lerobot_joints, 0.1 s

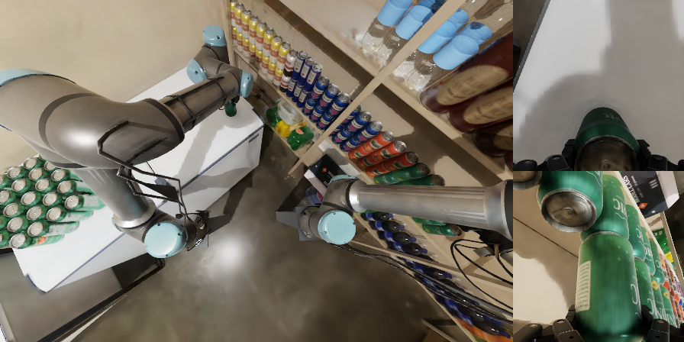R joints -31 -67 97 -79 -45 -141, 43 -857 157, 84 4 -53, -4 100 1, 64. L joints 62 -59 85 -116 -90 2, 653 99 95, 0 0 -100, 50 87 0, 63. Camera 80 -1 757, 26 -4 -97, -6 -100 2
{"right_j1.pos": -30.6, "right_j2.pos": -67.4, "right_j3.pos": 97.3, "right_j4.pos": -78.8, "right_j5.pos": -44.9, "right_j6.pos": -140.6, "right_grip.pos": 73, "left_j1.pos": 61.9, "left_j2.pos": -58.9, "left_j3.pos": 84.8, "left_j4.pos": -115.5, "left_j5.pos": -90.1, "left_j6.pos": 1.6, "left_grip.pos": 72}

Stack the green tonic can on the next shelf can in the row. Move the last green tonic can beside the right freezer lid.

{"right_j1.pos": -31.1, "right_j2.pos": -67.5, "right_j3.pos": 96.7, "right_j4.pos": -77.8, "right_j5.pos": -45.2, "right_j6.pos": -141.1, "right_grip.pos": 94, "left_j1.pos": 61.9, "left_j2.pos": -59.1, "left_j3.pos": 84.6, "left_j4.pos": -115.0, "left_j5.pos": -90.1, "left_j6.pos": 1.6, "left_grip.pos": 91}
